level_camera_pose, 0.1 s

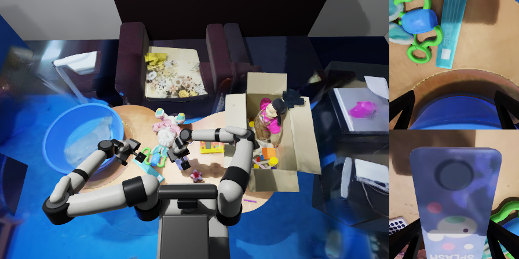R -106 1177 432, -2 100 5, -88 1 -48, 68. L -349 1069 398, 0 100 1, -48 1 -88, 89. Camera 1271, -1 89 46, 100 1 0
R474794358498600505412501452068 L413767349500600501452501412089

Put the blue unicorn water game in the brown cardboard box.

R474794358498600505412501453027
